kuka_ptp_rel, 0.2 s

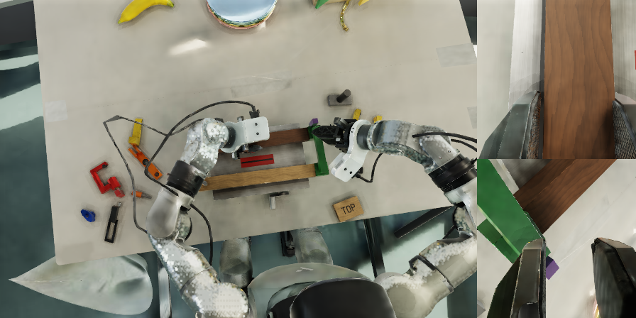R joints -93 -75 88 6 2 -37 37, 321 -94 145, 28 57 -77, 33 70 63, 22. L joints -70 44 -58 24 -33 22 -61, 333 38 79, 3 -65 -76, -100 -4 0, 30. Camera 176 101 833, 16 -2 -99, -10 -99 0

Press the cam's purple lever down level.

R: PTP_REL {A1 1.26, A2 5.53, A3 -3.73, A4 4.64, A5 0.18, A6 0.95, A7 5.67}
R: GRIP(22.9)
L: GRIP(0.5)
